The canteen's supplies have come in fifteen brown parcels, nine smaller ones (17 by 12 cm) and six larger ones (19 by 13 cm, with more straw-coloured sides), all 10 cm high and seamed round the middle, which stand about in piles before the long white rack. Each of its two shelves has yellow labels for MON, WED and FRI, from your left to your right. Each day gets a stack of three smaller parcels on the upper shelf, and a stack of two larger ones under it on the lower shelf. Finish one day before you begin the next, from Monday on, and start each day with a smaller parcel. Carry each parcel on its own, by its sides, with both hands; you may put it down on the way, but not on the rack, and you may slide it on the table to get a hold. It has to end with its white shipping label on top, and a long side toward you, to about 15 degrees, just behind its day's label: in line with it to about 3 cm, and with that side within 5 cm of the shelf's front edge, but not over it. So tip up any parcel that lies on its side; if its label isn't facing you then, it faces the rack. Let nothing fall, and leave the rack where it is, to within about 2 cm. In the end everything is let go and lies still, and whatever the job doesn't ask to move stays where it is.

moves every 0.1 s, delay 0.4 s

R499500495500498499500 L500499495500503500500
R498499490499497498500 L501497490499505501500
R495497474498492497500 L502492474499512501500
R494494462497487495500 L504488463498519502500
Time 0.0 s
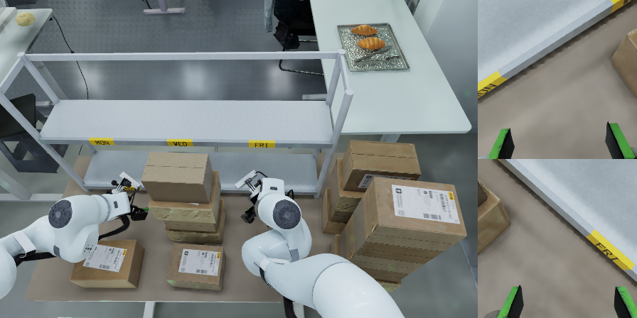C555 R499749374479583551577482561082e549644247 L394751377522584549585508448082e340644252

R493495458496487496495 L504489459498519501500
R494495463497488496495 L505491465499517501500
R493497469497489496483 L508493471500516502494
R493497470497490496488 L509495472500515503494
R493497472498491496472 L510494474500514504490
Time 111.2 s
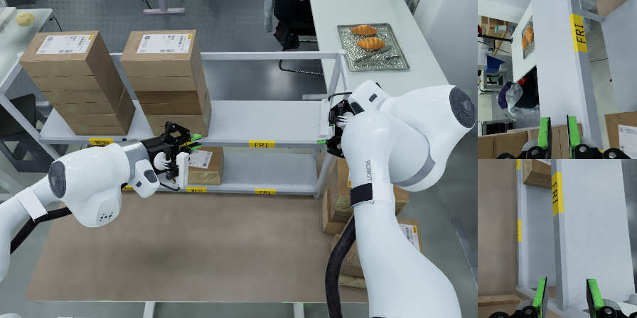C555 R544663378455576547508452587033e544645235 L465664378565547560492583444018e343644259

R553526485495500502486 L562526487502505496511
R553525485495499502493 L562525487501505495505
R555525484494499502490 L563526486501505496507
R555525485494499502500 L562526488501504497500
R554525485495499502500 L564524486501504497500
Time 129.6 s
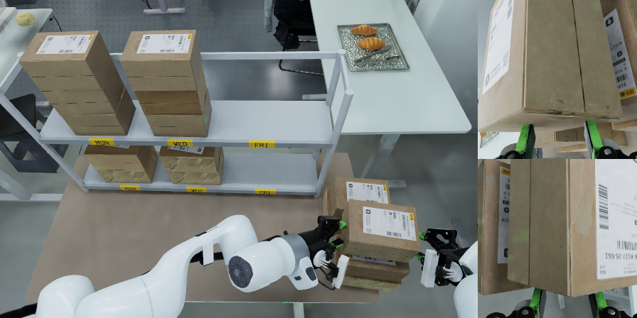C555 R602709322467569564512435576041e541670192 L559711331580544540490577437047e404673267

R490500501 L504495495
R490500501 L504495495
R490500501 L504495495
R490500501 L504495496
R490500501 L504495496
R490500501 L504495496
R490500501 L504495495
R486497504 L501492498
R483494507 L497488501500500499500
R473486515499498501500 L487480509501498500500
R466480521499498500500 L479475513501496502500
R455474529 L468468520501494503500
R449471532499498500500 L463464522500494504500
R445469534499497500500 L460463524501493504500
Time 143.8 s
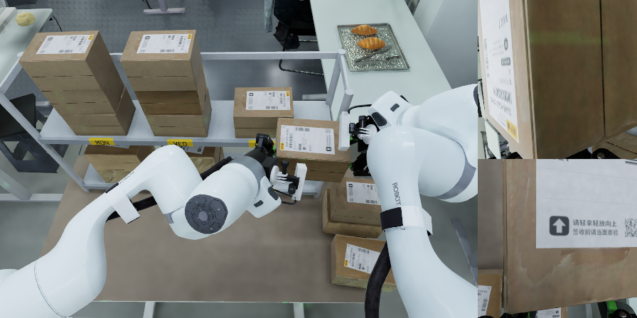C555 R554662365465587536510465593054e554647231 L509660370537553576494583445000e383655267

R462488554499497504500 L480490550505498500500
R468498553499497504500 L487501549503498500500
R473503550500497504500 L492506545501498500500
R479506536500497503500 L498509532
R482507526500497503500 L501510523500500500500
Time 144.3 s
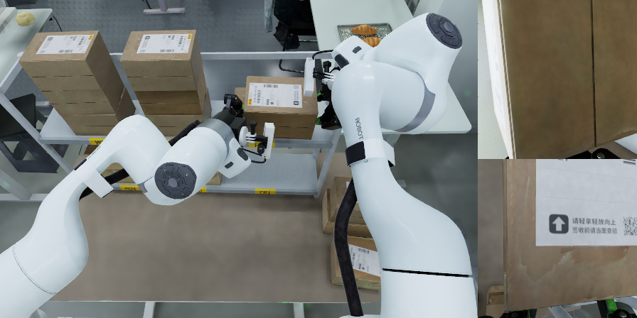C555 R536649390461586534508466594054e552644259 L491645393530542586496590457000e379654272

R486507514500498502500 L504510511
R487508508500498503500 L506509506
R489506503 L508507501
R489504501 L507506499
R490503499 L508503496
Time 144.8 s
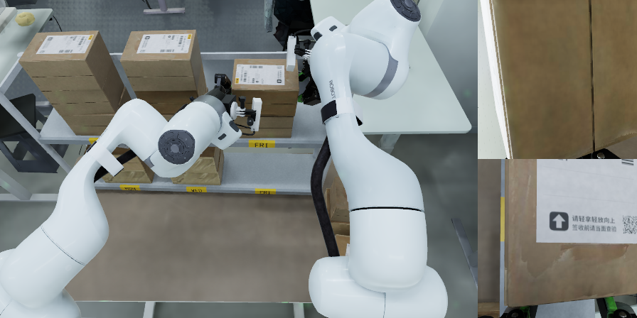C555 R529653411458585533506466594054e549649281 L484650414524542587497591458000e385660281

R490502499 L508501496
R494502499 L504501496
R498502499 L500501496
R502502499 L497501496
R505501499 L494501497
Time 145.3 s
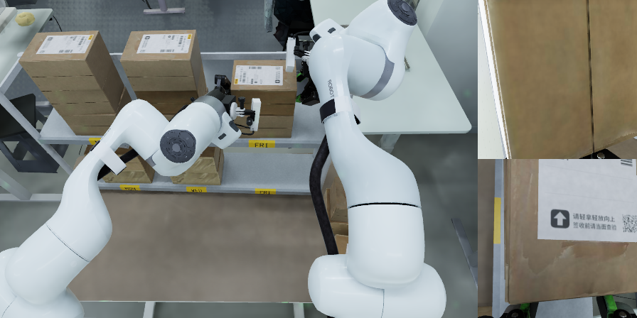C555 R529655413457584533506466594054e549649282 L484653416525542588497591458000e385660281

R506500499 L492501498
R507500499 L492500500
R504500500 L496500500
L499501500
hold
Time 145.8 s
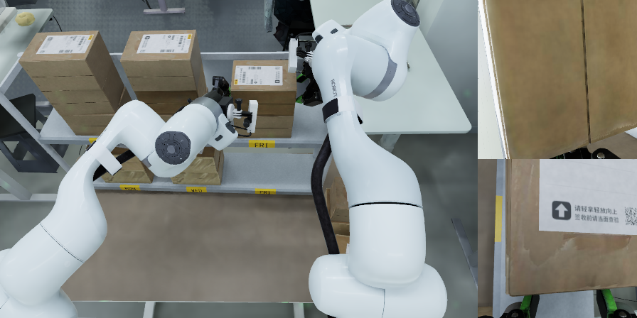C555 R530656412456584533506466594054e549649282 L482653415526541587497591458000e383659280

hold
hold
hold
hold
hold
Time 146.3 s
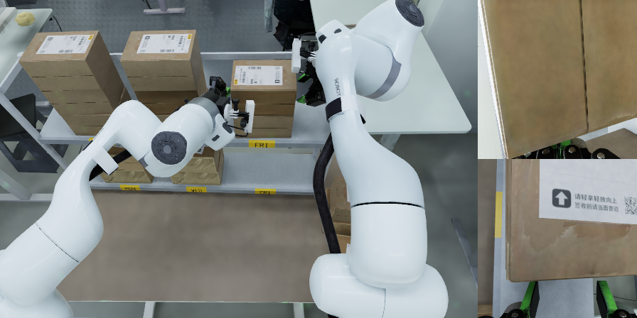C555 R531656412456584532505466594054e549649282 L481653415526542587497591458000e382658280

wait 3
R502498496501500498500 L497501495
R504496492501501497500 L494503491
R509492480502502493500 L488509481499501501500
R512490471503502491500 L484513474499502501500
R512493465505501490500 L488517470498503501500
R511498465505500491500 L493518471498503500500
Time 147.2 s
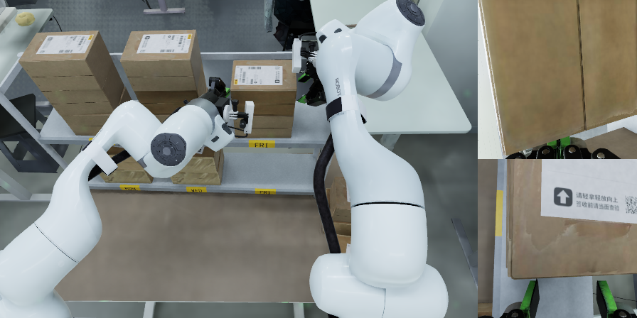C555 R532655412457584533505466594054e550649280 L480653414526541587497591458000e380656279

R512506465506499491500 L504521473497504500500
R512509464506498492500 L510523473497504500500
R515517464507497494500 L519525475496504499500
R517523467506497495500 L525525477496504498500
R526532470506498497500 L532529478496505497500
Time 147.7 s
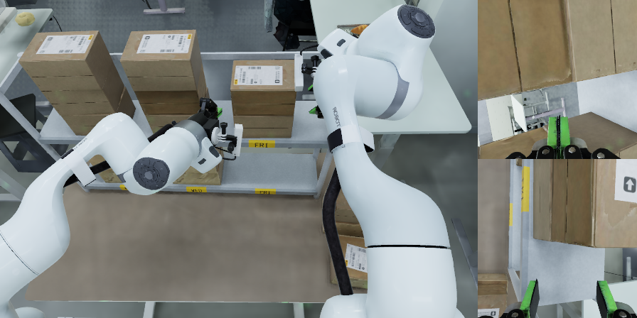C555 R538651396471588538499460591054e551644262 L475661401529544585494589456000e368649272

R532536472505498499500 L535531479496505497500
R543543475505499501500 L541534478496506497500
R548547478505501501500 L544535478496506497500
R550549480504503501495 L544535480496505496500
R549548480504503501495 L544535481496505496500
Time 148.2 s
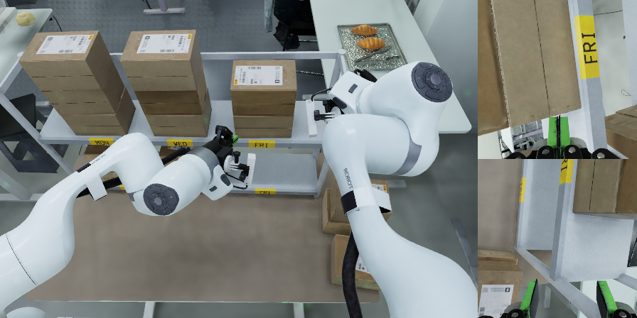C555 R548662379477586546491451587054e554645236 L487675387538549578492586450000e367649270

R550546481504504501493 L545533481497506496500
R550547480505506500500 L546534481497506495500
R549547479506506499500 L546534481496505495500
R548547477506506499500e505515475 L546534481496505496500
R548547476507506499500e507516476 L546533482496505495500
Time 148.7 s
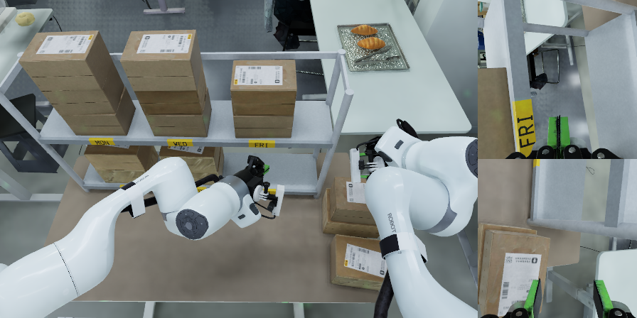C555 R574686367477582552496446584049e557652218 L509695374549552570491583444000e380654269

R547546476508506499500 L545534482497505495500
R542541477509505499500 L540531485497505495500
R538535478508503499500 L536526486497504496500e521524511
R523523486506501500500 L524516493498503497500
R514515491504500500500 L515509497
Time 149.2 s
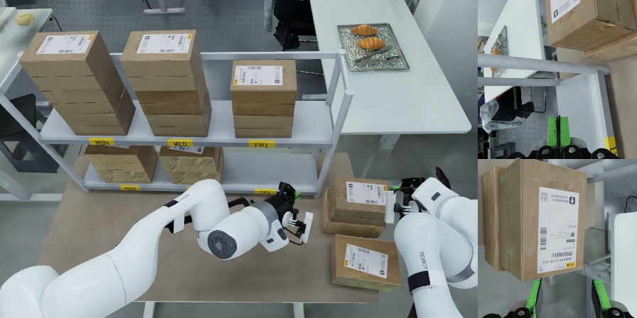C555 R601710354484576563506437578046e559658206 L532714361560553560492579439000e395664270

R503505499 L507503500
R499502500 L503500500
R496500501 L500500502
R497500501
R498500500
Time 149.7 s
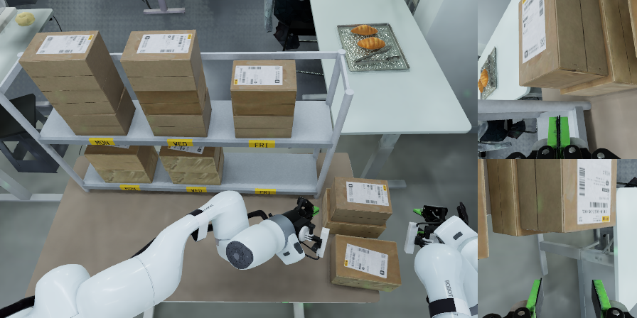C555 R616723345488570571509430571046e560663200 L546724355566552555492577437000e403673273

R498500500
R498500500
hold
hold
hold
hold
